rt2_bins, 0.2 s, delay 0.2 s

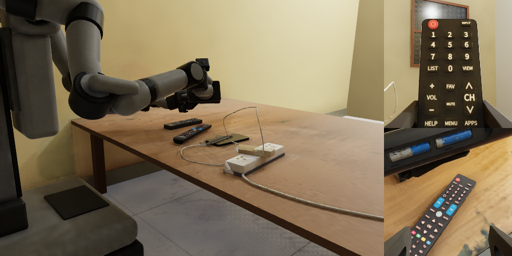R 473 -190 160, 52 74 -42, 82 -57 3, 59. L 558 -84 159, 52 -78 34, 0 40 92, 45. Camera -258 -1025 341, 62 75 -25, 77 -64 0

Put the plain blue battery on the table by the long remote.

0 143 139 132 129 124 150 85 128 128 128 128 128 128 255
